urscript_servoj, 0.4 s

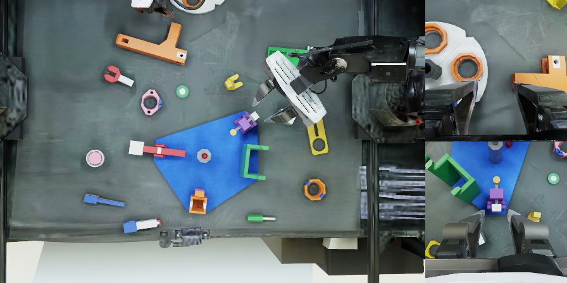R joints -9 -14 48 36 39 109, -35 -146 104, -31 40 -87, 79 61 0, 36. L joints 38 23 11 -38 48 74, 211 46 59, -23 -46 -86, -96 26 12, 42. Camera -122 0 852, 3 -6 -100, 0 -100 6
servoj([-0.1588, -0.2439, 0.8375, 0.6258, 0.6730, 1.9091]) # right
rq_move(111) # right
servoj([0.6654, 0.4019, 0.1902, -0.6636, 0.8385, 1.2994]) # left
rq_move(85) # left

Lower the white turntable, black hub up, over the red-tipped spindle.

rq_move(107) # right
servoj([0.7829, 0.4455, 0.1678, -0.9046, 0.7694, 1.5545]) # left
